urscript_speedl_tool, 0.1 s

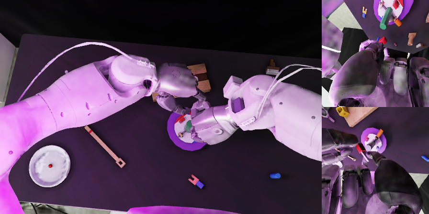R 107 760 156, -25 89 39, 87 3 49, 1, tips -39 -90 192, -39 -99 193, -24 -78 97, -4 -79 90, 16 -86 80. L 86 735 192, 35 89 -30, 83 -14 55, 12, tips -40 89 191, -40 107 190, -24 82 99, -5 83 92, 16 87 82. Camera 953, 0 97 26, 100 0 0

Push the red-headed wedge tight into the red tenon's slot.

speedl(in_tool([0.000, 0.000, 0.000, 0.00, 0.00, 0.00]), a=5) # right
rq_move(255) # right
set_thumb([0.005, -0.009, -0.006]) # right
set_index([0.000, 0.000, 0.000]) # right
set_middle([0.000, 0.000, 0.000]) # right
set_ring([0.000, 0.000, 0.000]) # right
set_little([0.000, 0.000, 0.000]) # right
speedl(in_tool([-0.006, -0.016, 0.002, 0.06, 0.09, 0.09]), a=5) # left
rq_move(219) # left
set_thumb([0.000, 0.000, 0.000]) # left
set_index([0.000, 0.000, 0.000]) # left
set_middle([0.000, 0.000, 0.000]) # left
set_ring([0.000, 0.000, 0.000]) # left
set_little([0.000, 0.000, 0.000]) # left
